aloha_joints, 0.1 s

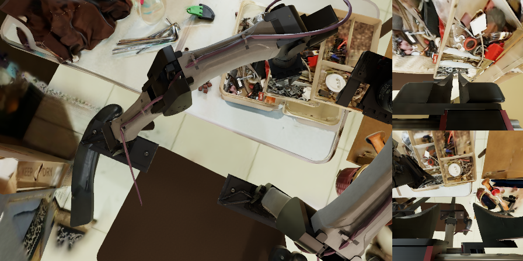R joints -12 85 111 -88 -5 -11, 268 -277 316, 48 -1 -88, 0 -100 1, 87. L joints -44 132 132 -74 3 -78, 328 -149 146, 16 -23 -96, 53 -80 28, 13. Camera 9 -19 853, 14 6 -99, 39 -92 0
[-0.775, 2.298, 2.305, -1.298, 0.049, -1.362, 0.15, -0.202, 1.478, 1.939, -1.541, -0.088, -0.187, 1.00]

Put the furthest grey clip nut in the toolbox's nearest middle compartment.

[-0.784, 2.297, 2.301, -1.287, 0.033, -1.374, 0.10, -0.202, 1.478, 1.939, -1.541, -0.088, -0.187, 1.00]
